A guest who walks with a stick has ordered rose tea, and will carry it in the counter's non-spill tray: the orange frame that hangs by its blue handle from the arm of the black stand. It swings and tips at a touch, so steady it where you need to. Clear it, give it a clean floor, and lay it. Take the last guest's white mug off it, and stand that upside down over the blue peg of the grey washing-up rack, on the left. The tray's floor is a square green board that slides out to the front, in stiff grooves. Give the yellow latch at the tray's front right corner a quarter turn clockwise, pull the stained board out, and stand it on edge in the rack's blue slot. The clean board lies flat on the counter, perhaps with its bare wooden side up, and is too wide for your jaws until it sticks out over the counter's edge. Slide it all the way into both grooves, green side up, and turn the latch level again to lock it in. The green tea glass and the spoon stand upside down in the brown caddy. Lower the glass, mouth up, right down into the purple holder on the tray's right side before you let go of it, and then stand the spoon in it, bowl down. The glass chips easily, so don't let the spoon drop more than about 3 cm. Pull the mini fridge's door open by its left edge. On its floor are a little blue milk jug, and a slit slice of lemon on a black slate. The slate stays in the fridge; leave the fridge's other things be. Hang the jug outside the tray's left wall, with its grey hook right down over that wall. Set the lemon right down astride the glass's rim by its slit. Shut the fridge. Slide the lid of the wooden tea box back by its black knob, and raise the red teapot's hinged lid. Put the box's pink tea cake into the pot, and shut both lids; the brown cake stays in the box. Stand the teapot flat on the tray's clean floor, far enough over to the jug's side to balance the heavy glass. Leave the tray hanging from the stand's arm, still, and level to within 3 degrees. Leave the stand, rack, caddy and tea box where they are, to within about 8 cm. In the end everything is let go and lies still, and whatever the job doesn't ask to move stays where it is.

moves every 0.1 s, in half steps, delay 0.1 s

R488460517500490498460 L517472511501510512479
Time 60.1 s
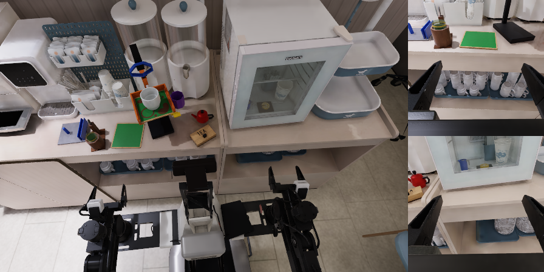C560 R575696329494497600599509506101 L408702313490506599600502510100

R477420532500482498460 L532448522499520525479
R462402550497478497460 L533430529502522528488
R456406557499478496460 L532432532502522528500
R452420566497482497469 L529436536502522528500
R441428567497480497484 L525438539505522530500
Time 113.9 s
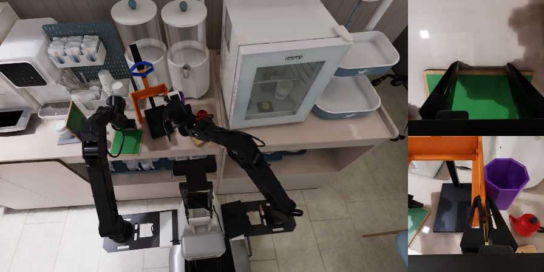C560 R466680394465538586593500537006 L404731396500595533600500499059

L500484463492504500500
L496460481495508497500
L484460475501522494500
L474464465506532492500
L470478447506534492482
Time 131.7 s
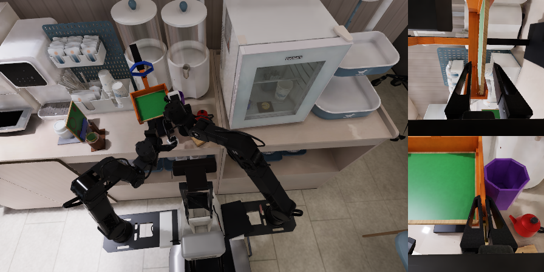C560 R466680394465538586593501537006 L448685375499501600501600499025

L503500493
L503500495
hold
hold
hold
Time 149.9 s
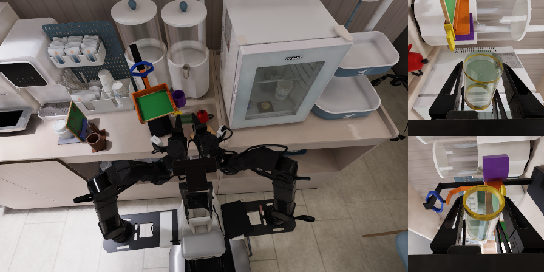C560 R487674373465499594494600499046 L474673370493499600505400499046

R498498498500498500460
hold
hold
hold
hold
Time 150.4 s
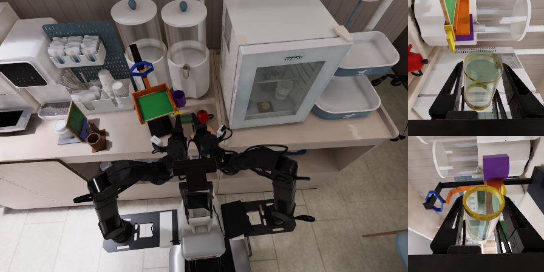C560 R487674373464499593494600499046 L474673370493499600505400499046

L500500500500500500526
L500500500500500500526
L500500500500500500523
R502496500 L500504500498500500505
R502496500
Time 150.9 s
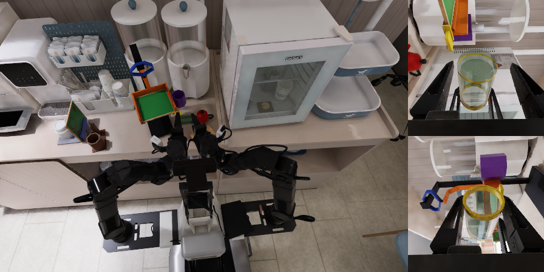C560 R487675373464500593495600498046 L474672370492498600504400499071

hold
hold
hold
hold
L476498485
L453496472
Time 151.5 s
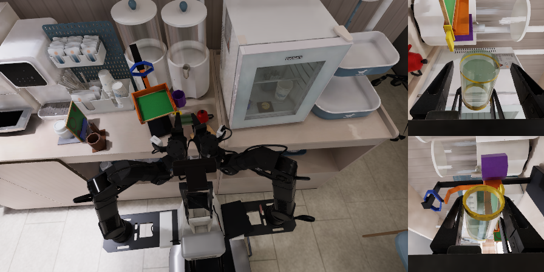C560 R487674373464499593495600499046 L473672370493499600504400499071

L436496463
L434498464
R489484513507498486490 L432504483494500518469
R479472525514496470490 L433506501489500531469
R475464532517494467490 L428510508486498538481
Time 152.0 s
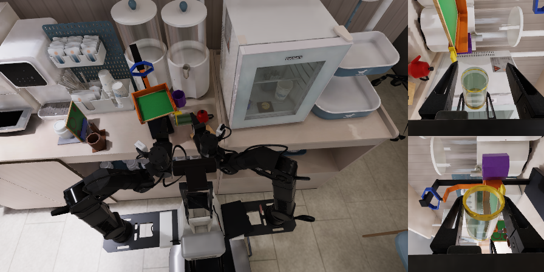C560 R486673374463499593502600502046 L460671364494500600510400501051

R475464534517496465490 L428510506486498536500
R477466534517496465490 L426516500483498535500
R477464534515494466490 L425520497483498535500
R477468534515494466490 L425524497481498535500
R475468534515494466490 L425526497481498535500
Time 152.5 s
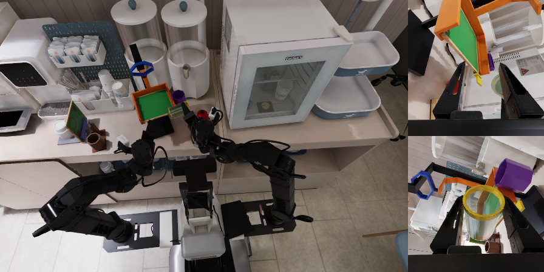C560 R480664381457498590532593517046 L444674365493511599540409513041

R473472533514492464490 L424526501481498535500
R473474533512492464490 L423526505481496535500
R472476531510492465490 L420528510481496533500
R472478531510490465490 L421528512481496533500
R482486520508494480490 L446518506488494521500
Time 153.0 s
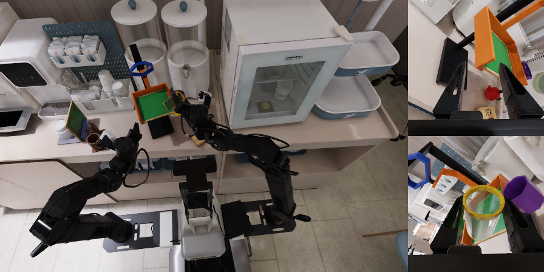C560 R473659388450503587558575530046 L427680366488523596566429525041

R486490520506494480490 L448518508488496519500
R482494519506492472490 L439522512485498524500
R486494518505494478490 L441518509488494519500
R489492517508494480490 L441518509486496520500
R490496519508490473490 L435524513483500522500
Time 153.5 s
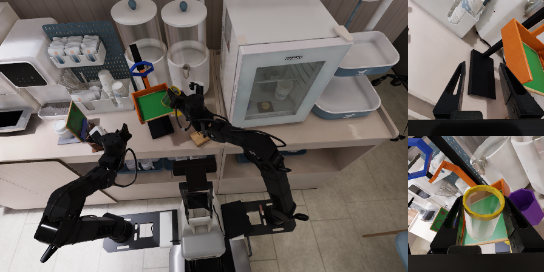C560 R470656392446509584570561539046 L414684368481530593577446533041

R492498520507492478490 L435520511484498518500
R495496522508492480490 L435522513484500518500
R492500520509490475490 L430522518483502522500
R495500522507492478490 L432522518484500518500
R497502523508492480490 L435524521483502516500
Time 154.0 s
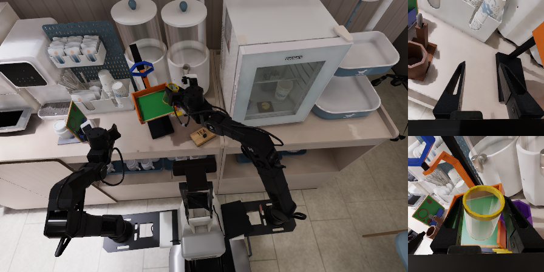C560 R468656396441515580577542549046 L399688371478539589587466537041

R497502523511490477490 L432522526484504518500
R497504523509490477490 L432524526484504518500
R499506523510490479490 L432526526485506516500
R501506522512490479490 L430526526485508516500
R503508524510492479490 L430528526485506514500
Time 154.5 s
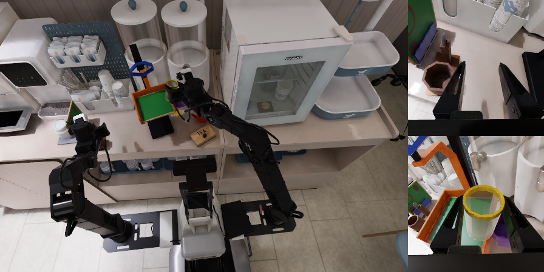C560 R467656400438519576578522559046 L385693377477546585593485534041

R502506516505494487490 L453520517490502509500
R501506514506494490490 L461516511493502506500
R503504512506494490490 L465516508493504506500
R503506512506496490490 L461514509495504505500
R502506510504496491490 L469516507495504503500
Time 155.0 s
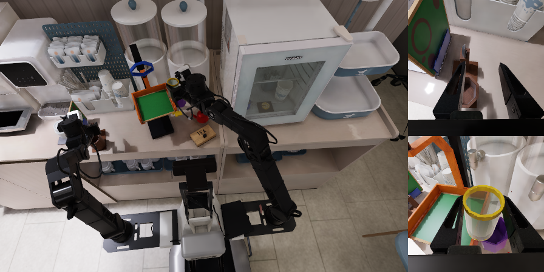C560 R467657403436522573576510564046 L374697381477551583595495530041

R502506508503496493490 L472512504
R502504508503496495490 L478510503497500503500
R502504508503498495490 L482510502497502503500
R501504506503498495490 L482510504497502503500
R501504506503498495490 L482510504497502503500
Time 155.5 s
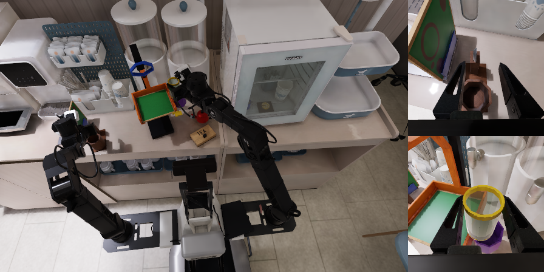C560 R468658405435523572575504566046 L369699382477552582596498528041

R502504508503498495490 L482510504
R501504506 L488508501
R501504504 L492506500
L498504500
L498504498
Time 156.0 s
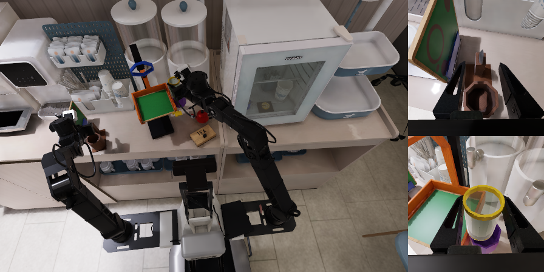C560 R468658405434523572574502567046 L367700382477552582596499527041

L498506498
L498506500
L498504500
L498504498
hold
hold
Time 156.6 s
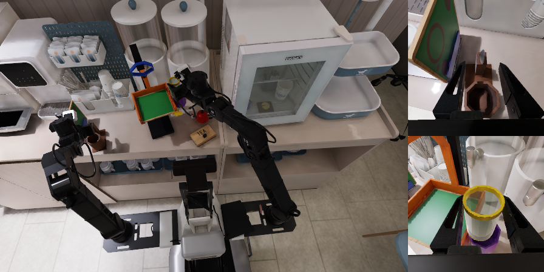C560 R468658406434523572574502567046 L367700382477553582596499527041

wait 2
R504494499503500495490 L498516519
R508490498508502492490 L494532536498498500500
R508498498507502496490 L492546547
R505510497 L493542549500498500500
R505520497 L495522532500498500460
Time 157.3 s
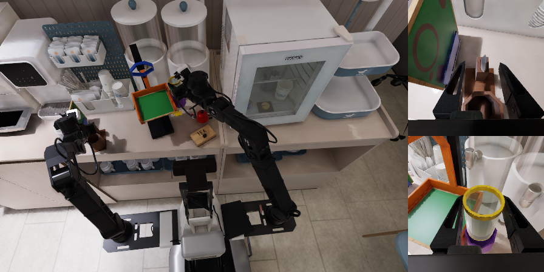C560 R469658405435522573574497567046 L365706388477554581596500528041

R503526497 L499508513500498500460
R504530499 L501496504502500502474
R504534499 L500494502502500502494
R504538499 L500496502
R502542500 L500496502
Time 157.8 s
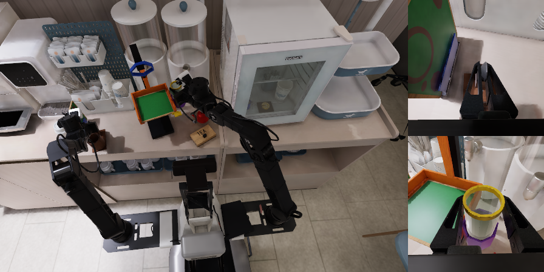C560 R469665405435522573574497567046 L365709391476554581596500528005

R495538497499500504490 L502468502
R491534496498500511490 L502438502
R493520495498500509490 L499440504
R491516496496500509490 L497442505
R485514495497500515490 L498452500
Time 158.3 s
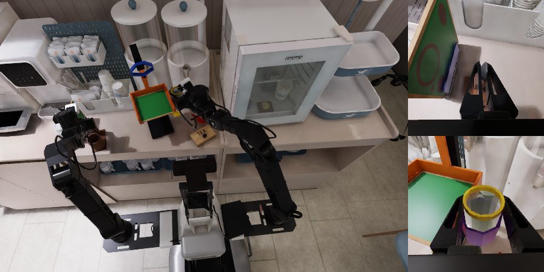C560 R469672406435520573575501567046 L365701391476554581596500528005

R480518494497500515490 L498448500
R484518493497498507490 L498460500
R486516493497498507490 L498470500
R488512494498500511490 L498476500
R487514495498500511490 L498472500
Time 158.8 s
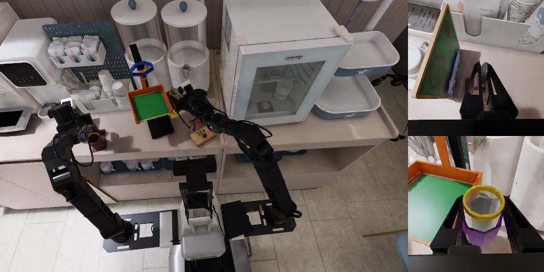C560 R466675405433514573574509567046 L365693391476554581596500528005

R486514493497500507490 L498472500
R488514494497500507490 L498476500
R491510496 L498486498
R495508497 L498486498
R497508497 L498484498
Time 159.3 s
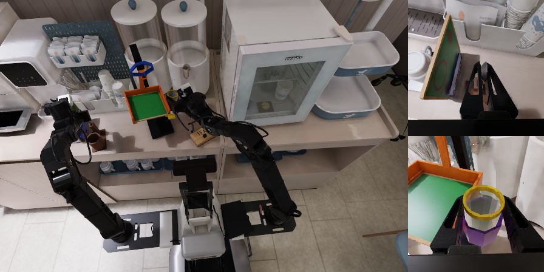C560 R464676405432510572573514567046 L365689392476554581596501528005

R497508497 L498482498
R497506497 L498486498
R497506497 L498490498
R497506497 L496496499
R498504498 L496496499
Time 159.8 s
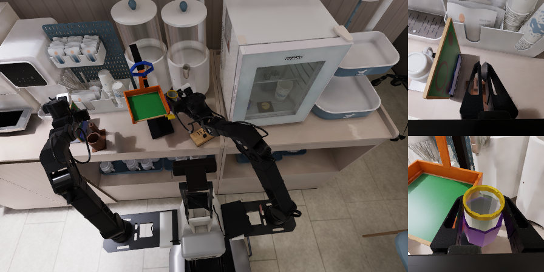C560 R464676405432510572573514567046 L365687392476553581596501528005

L498496498
hold
hold
R500502500500500500521
R500502500500500500521
